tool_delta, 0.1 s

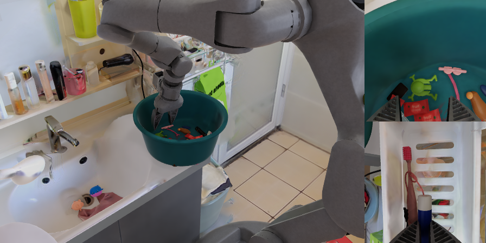R 30 498 1412, -45 81 37, -57 -58 58, 11. L -77 794 1144, -18 94 29, 85 0 53, 63. Base. Camera 876, 0 57 82, 100 0 0

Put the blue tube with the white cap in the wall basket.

R500500500500500500496 L500500500500500500501 B500500500
